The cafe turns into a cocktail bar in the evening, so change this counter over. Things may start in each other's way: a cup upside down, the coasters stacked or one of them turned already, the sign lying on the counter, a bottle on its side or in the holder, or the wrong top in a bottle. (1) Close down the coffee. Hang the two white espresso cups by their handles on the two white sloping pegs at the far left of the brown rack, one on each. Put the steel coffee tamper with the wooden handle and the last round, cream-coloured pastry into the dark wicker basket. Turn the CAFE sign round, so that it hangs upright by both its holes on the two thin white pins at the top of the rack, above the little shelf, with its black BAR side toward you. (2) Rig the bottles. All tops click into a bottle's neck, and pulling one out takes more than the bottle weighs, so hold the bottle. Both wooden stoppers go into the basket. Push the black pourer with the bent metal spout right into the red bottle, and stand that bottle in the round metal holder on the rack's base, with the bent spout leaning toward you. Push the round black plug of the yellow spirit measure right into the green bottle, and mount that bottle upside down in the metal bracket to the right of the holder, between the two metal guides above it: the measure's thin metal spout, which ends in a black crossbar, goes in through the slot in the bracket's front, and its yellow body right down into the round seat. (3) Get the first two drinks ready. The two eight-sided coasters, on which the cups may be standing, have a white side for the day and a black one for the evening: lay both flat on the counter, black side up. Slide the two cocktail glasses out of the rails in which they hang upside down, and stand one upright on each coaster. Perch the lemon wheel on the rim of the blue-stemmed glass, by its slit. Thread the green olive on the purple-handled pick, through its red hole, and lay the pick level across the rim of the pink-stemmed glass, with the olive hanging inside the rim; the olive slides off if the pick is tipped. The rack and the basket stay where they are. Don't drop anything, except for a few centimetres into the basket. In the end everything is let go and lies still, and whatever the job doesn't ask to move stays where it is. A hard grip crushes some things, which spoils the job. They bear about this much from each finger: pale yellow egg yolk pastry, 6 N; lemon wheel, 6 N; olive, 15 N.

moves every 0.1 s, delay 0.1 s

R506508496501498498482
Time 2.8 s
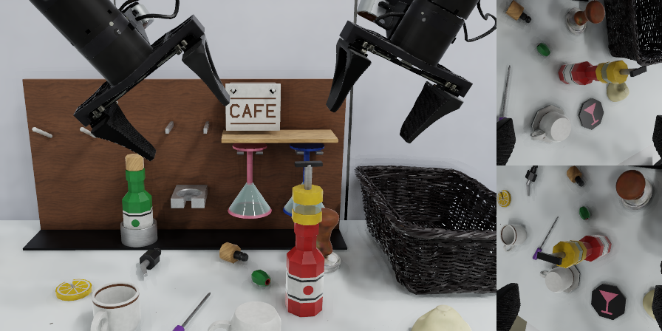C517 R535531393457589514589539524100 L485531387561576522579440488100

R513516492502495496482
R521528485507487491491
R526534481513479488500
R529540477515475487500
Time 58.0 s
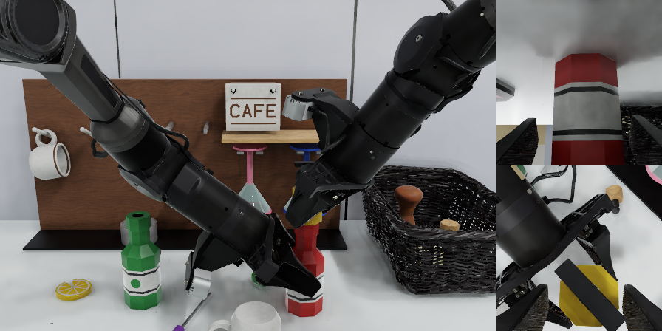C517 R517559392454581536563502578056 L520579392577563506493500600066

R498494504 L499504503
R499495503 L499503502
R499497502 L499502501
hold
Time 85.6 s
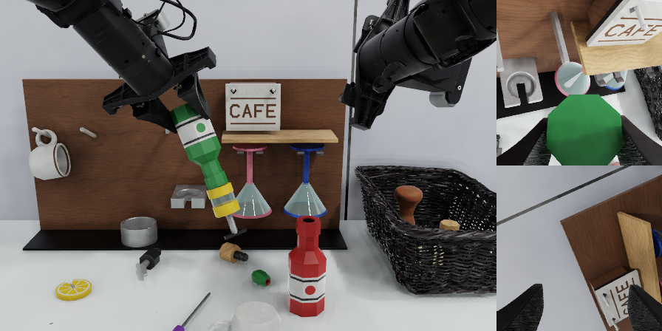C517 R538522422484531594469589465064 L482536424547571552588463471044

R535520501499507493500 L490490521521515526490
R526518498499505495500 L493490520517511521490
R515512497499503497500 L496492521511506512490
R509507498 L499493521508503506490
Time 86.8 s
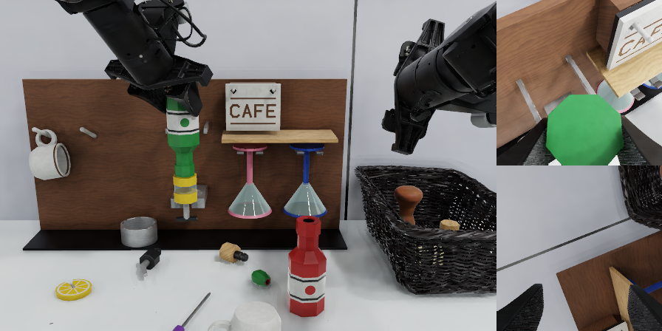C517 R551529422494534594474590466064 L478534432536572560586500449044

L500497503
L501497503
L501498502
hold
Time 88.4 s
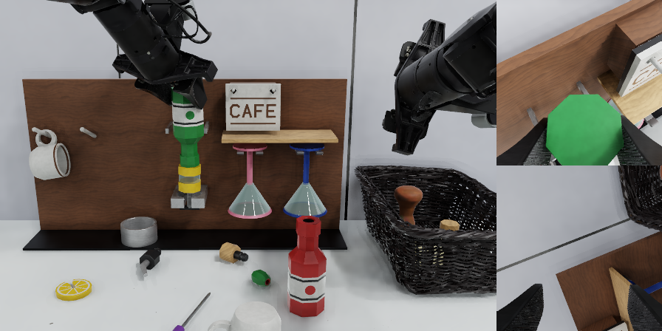C517 R551529422494534594474590466064 L479532440536569562586501449044

L497502498
L497502498
L497501498
L498500499
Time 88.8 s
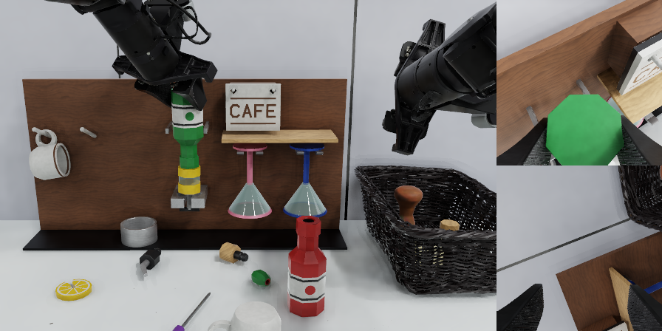C517 R551529422494534594474590466064 L479533439536570561586501449044

hold
hold
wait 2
L500500505
L501500510
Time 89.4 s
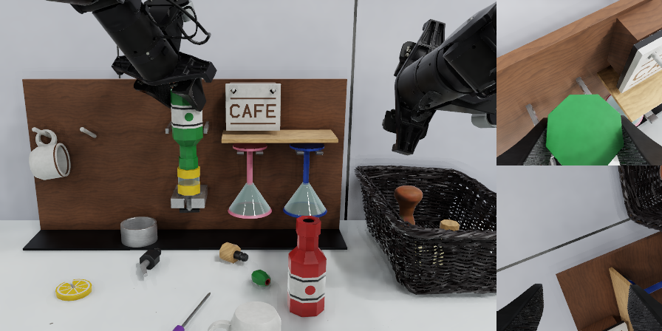C517 R551529422494534594474590466064 L479533439536571561586501449044

L500501512
L499502511
L500503507
L500503503
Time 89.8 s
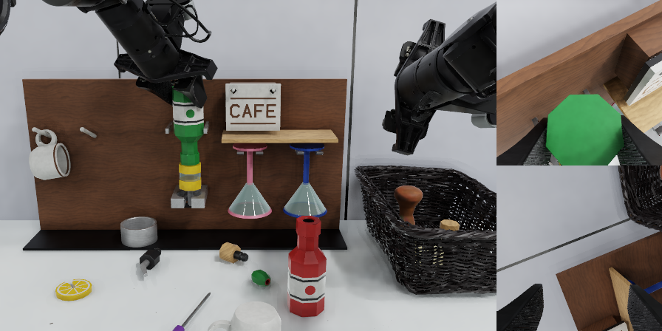C517 R551529422494534594474590466064 L479532443536570561586501449044

L500508500
L500513500
L500516500
L501514500
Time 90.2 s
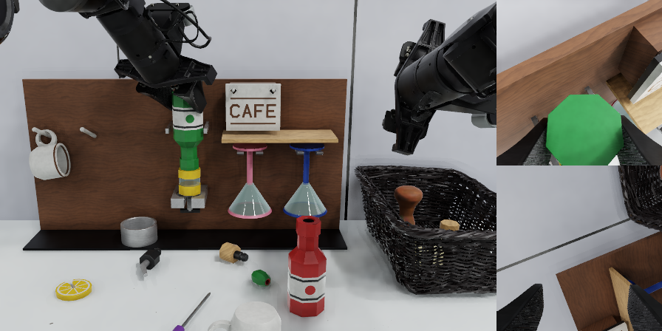C517 R551529422494534594474590466064 L479536443535572560586500449044

L501507501
L501503500
L501503500
L501503500
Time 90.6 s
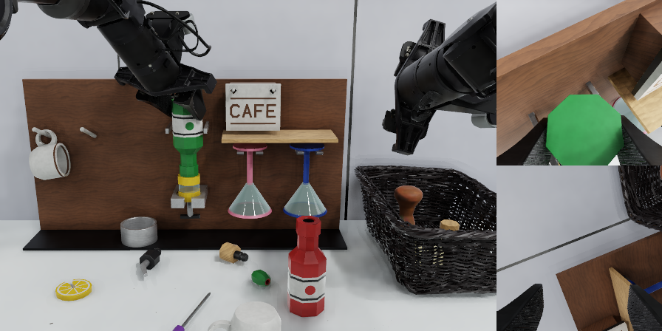C517 R551529422494534594474590466064 L479537443535571561586500450044

L501503500
L501503500
L501503500
L501502500
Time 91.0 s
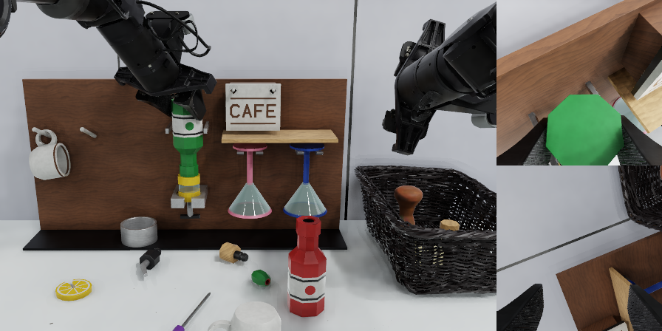C517 R551529422494534594474590466064 L479537443536571561586500449044

L501502500
L500502501
L500502501
L500502501
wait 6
L500501500500500501521
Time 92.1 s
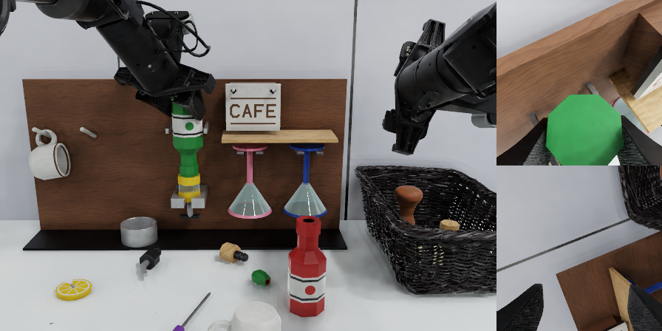C517 R551529422494534594474590466064 L479537443536571561586500449044

L500501500500500501521
L500501499499500500513
L499503497
L499503497
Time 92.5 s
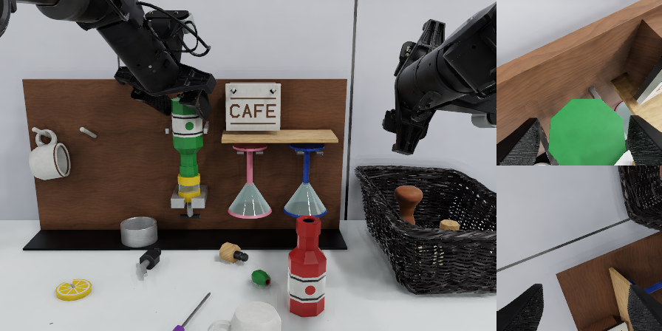C517 R551529422494534594474590466064 L479537444536569563587501450063

L500502497
L497495490
L493488484
L489480479
L487474476
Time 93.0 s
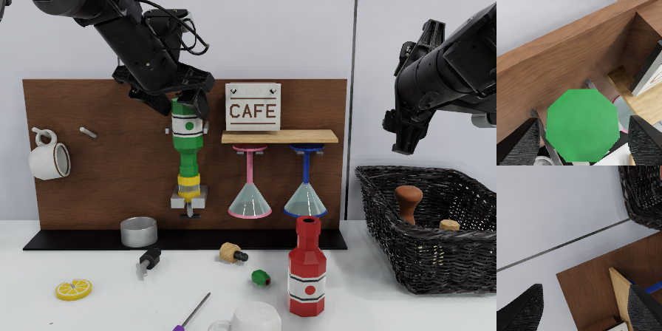C517 R551529422494534594474590466064 L478536441535571561586501449063

L487482478499500500487
L489492480497499501487
L489519482493496502493
L489541483489493502500
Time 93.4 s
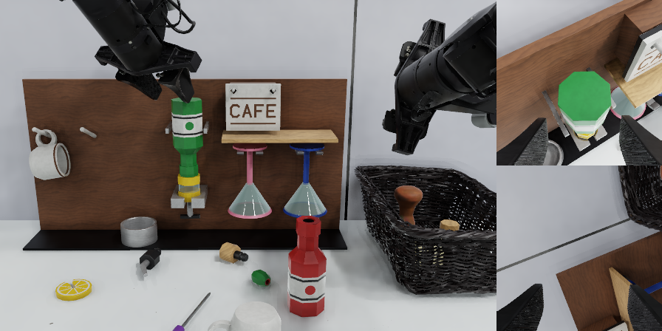C517 R551529422494534594474590466064 L474530435535571561587501450051

L486560481487490504500
L485567480487488505500
L485568476488488505500
L486568472488489505500
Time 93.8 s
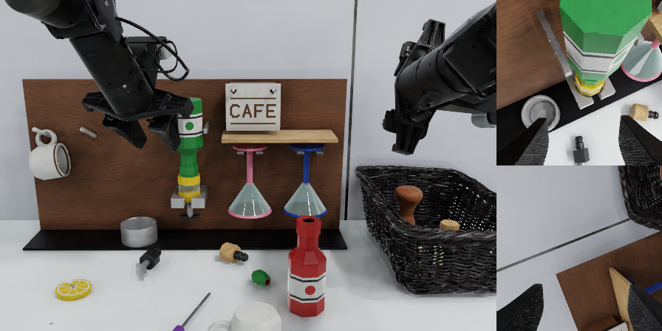C517 R551529422494534594474590466064 L468549428525582552591498460051

L487563470489490505500
L488559468490492505500
L491549475493494505500
L494540481495496504500
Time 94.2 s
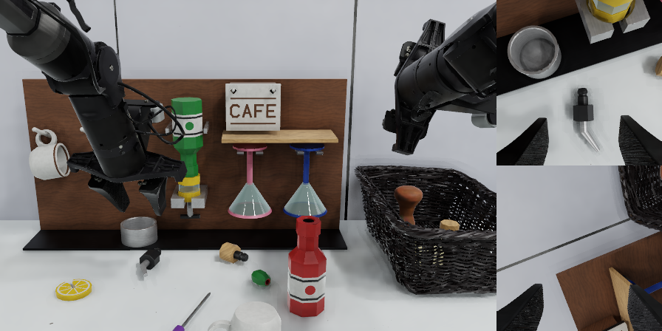C517 R551529422494534594474590466064 L464569418515589543595499470051

L498529492498498502500
L501522500
L502514502
L502508500
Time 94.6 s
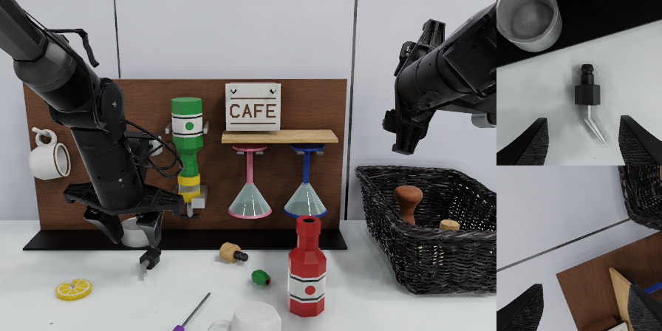C517 R551529422494534594474590466064 L462578415511591540596500473051

L502503500
L502501500
L502502499
L501502499
L501501499
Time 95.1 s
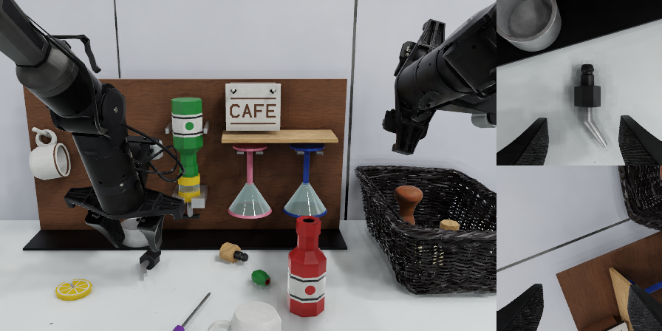C517 R551529422494534594474590466064 L463579415511591541596500473051

L500502499
L500502498
L500502498
hold
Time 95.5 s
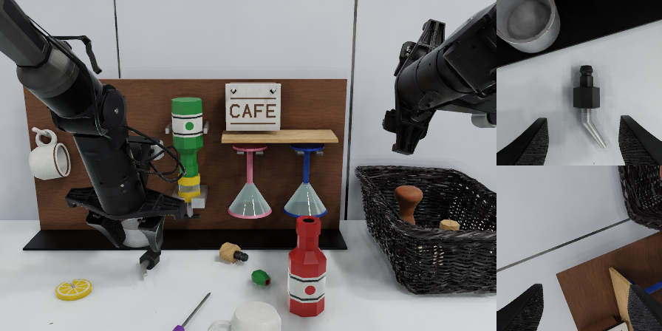C517 R551529422494534594474590466064 L463579415511591541596501473051

hold
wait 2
L501507504
L502514507
L503518510
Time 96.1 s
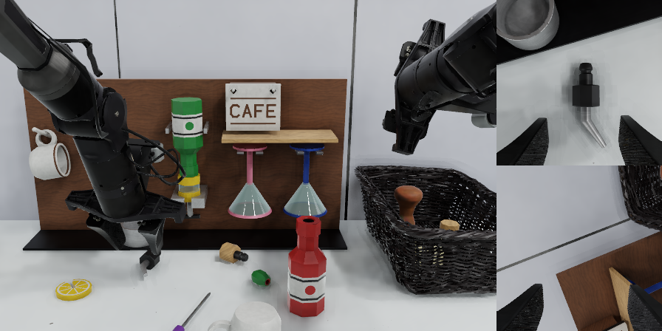C517 R551529422494534594474590466064 L463581415511591540596501473051

L504518513
L504513514
L504510513
L503504510
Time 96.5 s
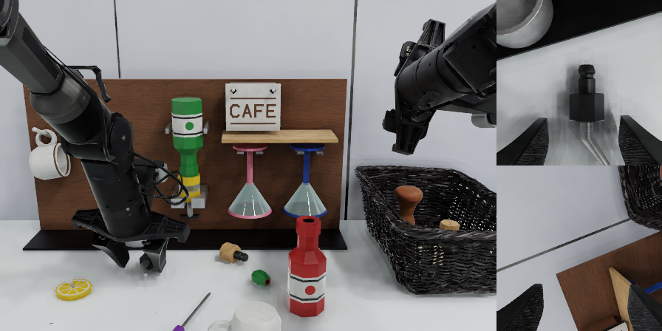C517 R551529422494534594474590466064 L463589417511591539596501473051

L502499507
L502496506
L502496505
L502496505
L501496504
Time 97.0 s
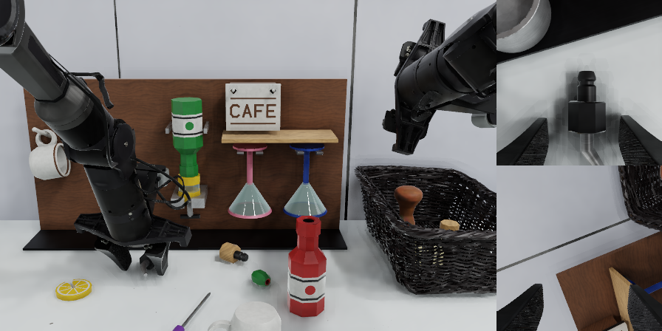C517 R551529422494534594474590466064 L464590418511591540596501473050

L501497503
L500498502
L500498502
hold
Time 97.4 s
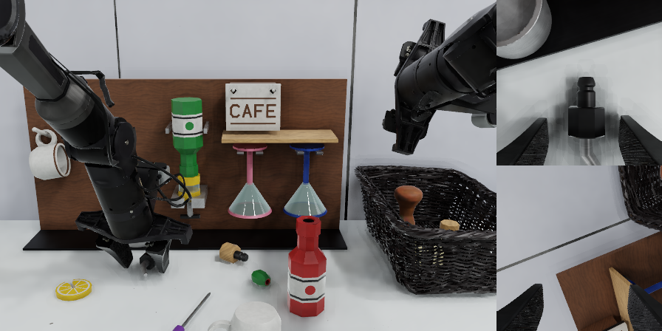C517 R551529422494534594474590466064 L464589419511591540596501473050

hold
hold
hold
L500500500499500500462
L500500500499500500462
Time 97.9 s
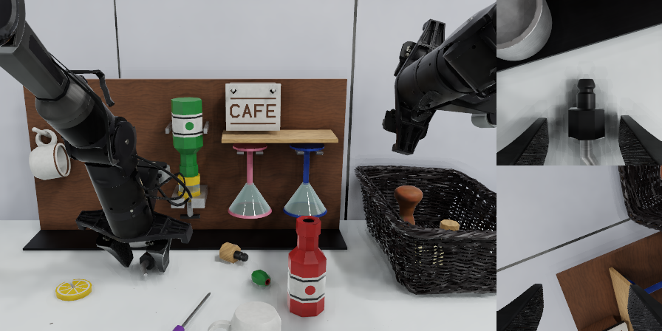C517 R551529422494534594474590466064 L464589419511591541596501473043

L499501499499500500477
L499502497499500500490
L499502497499500500490
L499502497499500500490
L498491497
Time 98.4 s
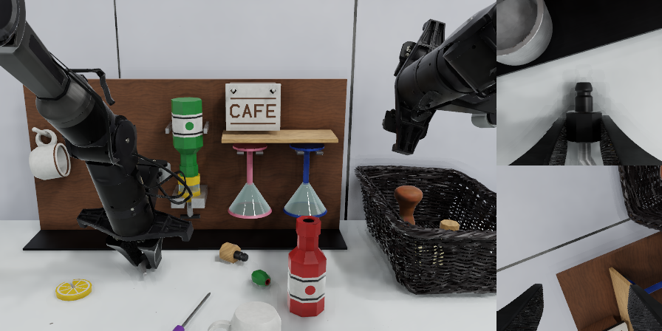C517 R551529422494534594474590466064 L464589420511590541596501472023

L498480498
L505472495501508506490
L514466494503517511490
L523466492505528518490
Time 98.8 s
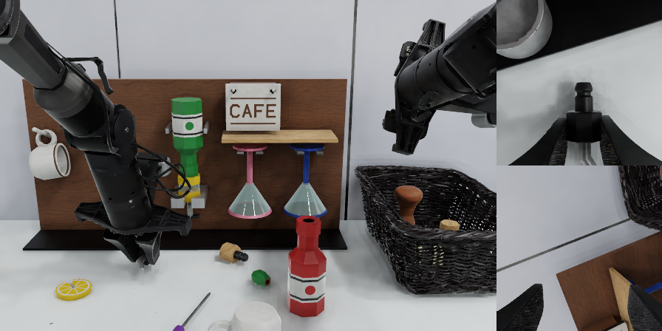C517 R551529422494534594474590466064 L465585418510592539595503469023

L530468489506536523490
L530470487506539527490
L529470487507540528490
L527470489508540529490
